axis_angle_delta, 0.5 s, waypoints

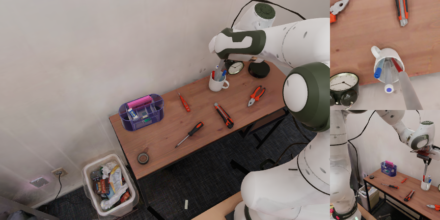R 589 -242 272, 33 -8 -94, 24 97 1, 20. Camera 41 357 1031, 47 -25 -85, -47 -88 0

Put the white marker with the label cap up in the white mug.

position: -0.1 -1.8 -0.2; rotation: -0.38 -0.81 -0.43 0.4; gripper: 0.0
